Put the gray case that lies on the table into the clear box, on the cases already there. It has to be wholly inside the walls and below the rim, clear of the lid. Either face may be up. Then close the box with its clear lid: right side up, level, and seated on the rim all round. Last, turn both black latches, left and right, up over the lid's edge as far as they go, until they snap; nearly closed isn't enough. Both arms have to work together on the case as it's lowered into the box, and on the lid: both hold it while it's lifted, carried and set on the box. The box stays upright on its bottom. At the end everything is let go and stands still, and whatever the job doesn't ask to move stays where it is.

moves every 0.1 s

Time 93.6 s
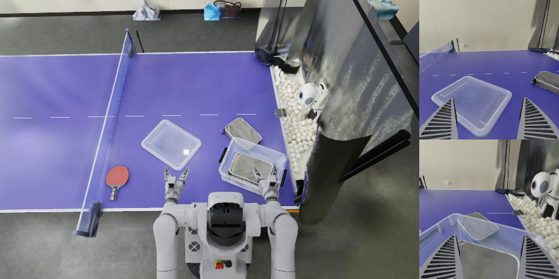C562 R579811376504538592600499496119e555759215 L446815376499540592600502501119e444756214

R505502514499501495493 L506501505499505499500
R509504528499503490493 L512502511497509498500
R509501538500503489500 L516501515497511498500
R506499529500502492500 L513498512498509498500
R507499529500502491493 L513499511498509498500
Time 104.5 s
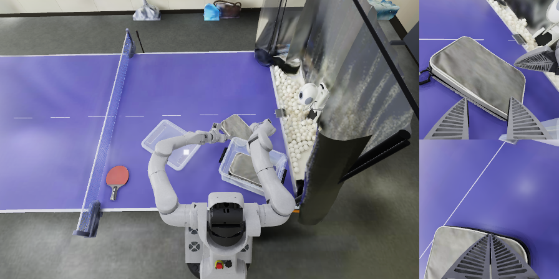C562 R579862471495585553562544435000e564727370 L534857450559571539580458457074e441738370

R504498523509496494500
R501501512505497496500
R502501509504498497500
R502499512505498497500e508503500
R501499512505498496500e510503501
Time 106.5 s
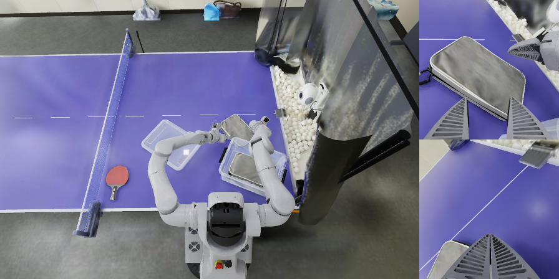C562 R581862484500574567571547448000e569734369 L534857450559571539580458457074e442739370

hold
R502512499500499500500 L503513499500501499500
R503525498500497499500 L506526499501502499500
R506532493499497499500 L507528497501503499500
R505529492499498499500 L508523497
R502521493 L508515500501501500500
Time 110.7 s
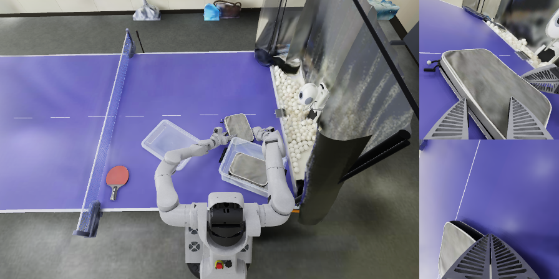C562 R580870471480575563534565432000e585736367 L540864461560555558580460455075e448756366

R500449500500506509500e490453506 L518446509503503497500
R499440506501504505500e483448504 L517437511502504498500
R496442505501503503500 L515438510501504499500e480468506
R498442506501503503500 L516437508500505499500e482471504
R498441506501502503500 L516441504500506499500
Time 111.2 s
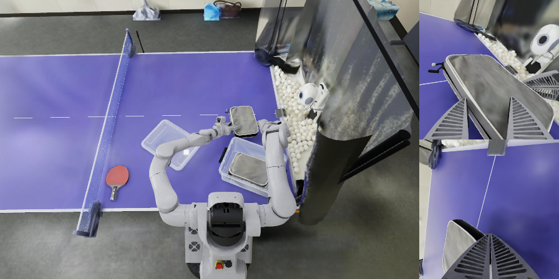C562 R586844472482574565525567430000e581714367 L545837467564553556577460450075e440742369

R498442502500501502500 L516443496499505500500
R499443497499500502500 L517441492499504500500
R495464498 L514460493500503499500
R491485500 L509482496
R488499498 L507495495
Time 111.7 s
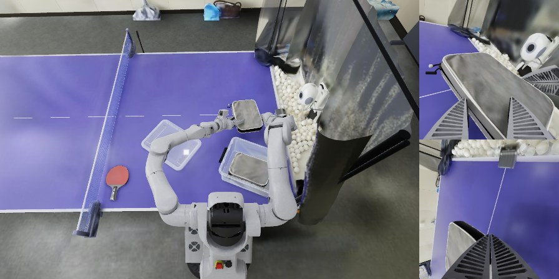C562 R589827472483574565524567430000e580699364 L548821466565554554576461448075e437732369

R489500498 L507495495
R489500498 L507495495
R489500498 L507495496
R489500499 L508495496
R489500499 L508495496
R489501499 L508495496
R489501499 L507495496
R489500498 L508495496
R489501498 L508495496
R489501498 L508495496
R489501499 L507495496
R489501499 L507495496
R492489488497495501500 L510483479497501501500
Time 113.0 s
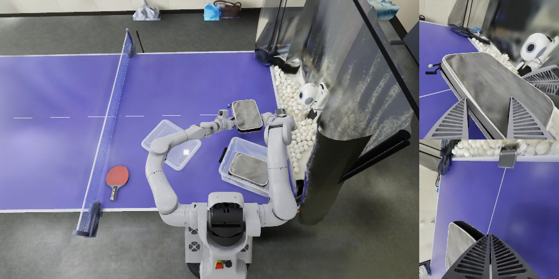C562 R589826472483574565524567430000e580699364 L548821466565554554576461448075e436732369

R495477476495492500500 L513471462495500503500
R495478475495491500500 L514471457495499502500
R492486477496491501500 L511481459496499502500
R491492479496492501500 L510487463496499502500
R492494479496492501500 L510487464496498501500e490502496
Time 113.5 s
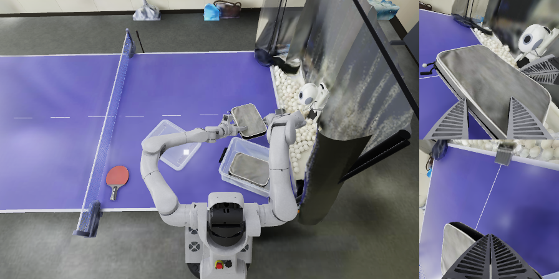C562 R590820459477581555538559429000e581691360 L551814446558563552581462456075e429725367

R491496477496492501500 L510489463496498501500e491506497
R490498477496492501500 L510498459495498502500
R490498477496492500500 L510498460494498502500
R491498477496492499500 L511494461495498501500
R491498477496492500500 L511493463496498501500
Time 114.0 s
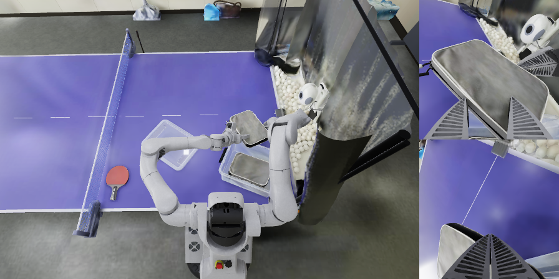C562 R589819448473585545550552431000e580688359 L552813428551570550586463464075e428726367

R491499476496492500500 L512493463495498501500
R491499475496492499500 L513494462495498501500
R491499476496492499500 L512494464496498501500
R490499476496492499500 L513494463495498500500
R490500474496492499500 L514494462495497500500
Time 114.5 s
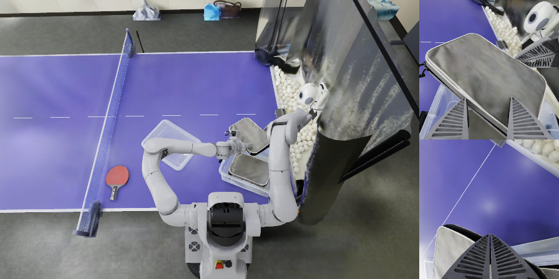C562 R588819436472589535562545436000e579685358 L554813410544577546590464473075e432725368

R490500474496492499500 L514495463495497501500e520487506
R489500475496492498500 L515495463495497500500e527472506
R489500475497492498500 L514490467496497500500
R489500475497492498500e499488492 L514488469496497500500
R489501473496491498500e501487491 L515491468496497501500e533466500
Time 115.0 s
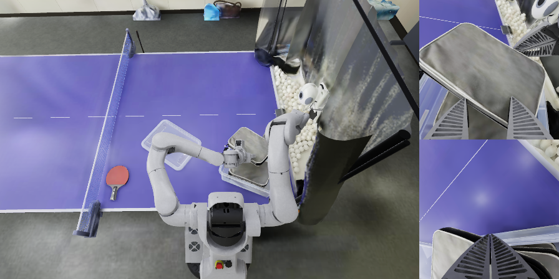C562 R586819424473593526574537444000e576681355 L557814391538584539593465485075e444716370

R490500473497492498500 L516491468497497500500e535467498
R490500473497492497500 L517490469497498500500
R489506472496491497500 L516497469496498499500
R488512471496491497500e496494495 L515504470495497499500e527494498
R488516471496493497500e498494495 L514507471495497499500e526496498
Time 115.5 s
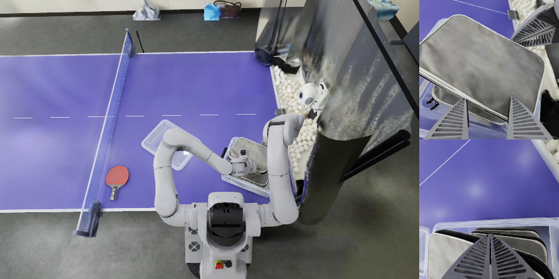C562 R583821413476595518583530453000e573677353 L560816375533588533594467493075e457709369

R492523480497496497500 L513515484498498497500
R493533487497498498500 L510525495499499496500
R493539488497499499500 L508529498499500496500
R494541490497500499500 L507530502500500496500e507516502
R494542491497500498500e505523514 L507531504500500496500e506518502
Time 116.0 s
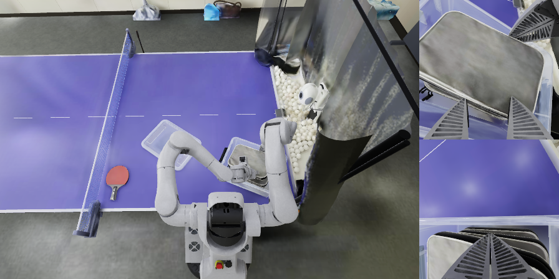C562 R582836409481597515587524456000e572683357 L562832369535589530593464496075e463716370

R494541491497500499500e506524514 L506529505500499496500
R495533492 L507522506500499496500
R495527491497501500500 L507516506501500496500
R497516496 L504508502501500498500
R499507499 L500503498500500499500
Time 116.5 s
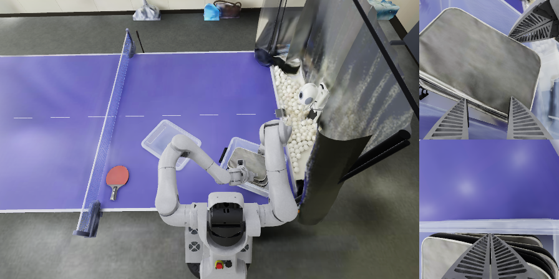C562 R582847409483598514587522456000e573691361 L562842369538588529592462497075e464724371

R501501501 L499500497499500500500
R504498501 L497499494
R504494499 L498493495
R502490498 L498489498
R502486499 L499485501
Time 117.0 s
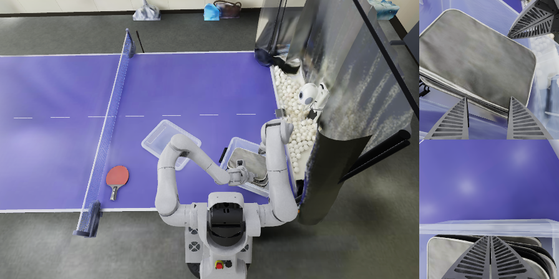C562 R583844410482598513587522456000e574690360 L561839367538588528592461497075e462722371

R501484499 L499484501
R501480498 L499480501
R501477499 L499477500
R501472500 L499472500
R501469500 L498469500
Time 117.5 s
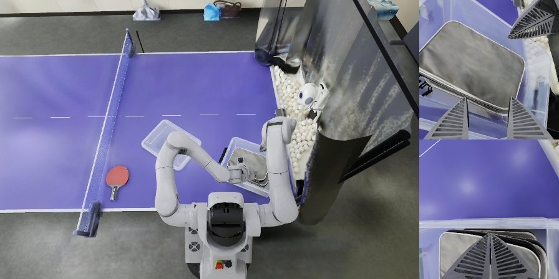C562 R583833410482598512587522456000e574683356 L561828367538588528592461498075e459715370

R501462500e504476483 L498462500
R501456500e505474480 L498457499
R499471501 L498474500
R499489501 L498492500
hold
